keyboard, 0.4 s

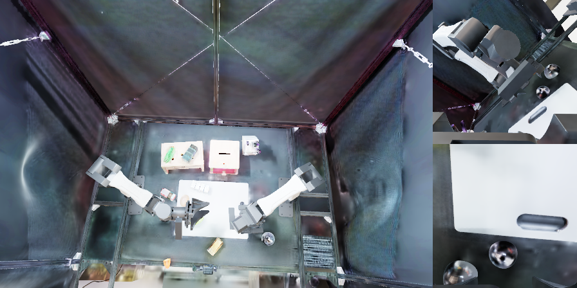R 198 1281 151, 1 100 0, -6 0 100, 74. L -41 1167 190, 100 6 -2, -6 76 -64, 42. Camera 1345, 0 92 39, 100 0 0

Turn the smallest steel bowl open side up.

R> s1
